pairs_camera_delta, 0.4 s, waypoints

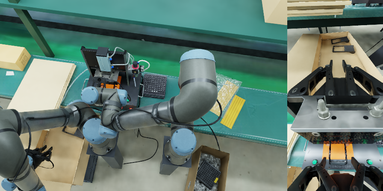R -217 -7 1162, 7 -4 100, 99 10 -6, 87. L -609 336 1265, 20 -35 91, 97 23 -12, 37. Camera 1899, 0 -47 -88

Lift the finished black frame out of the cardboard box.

R: position x=+57 y=-12 z=-73 rotation rx=-6.3 ry=-3.8 rz=-7.2 grip=+1 | L: position x=+1 y=-3 z=+9 rotation rx=+0.0 ry=+0.2 rz=+0.4 grip=+1
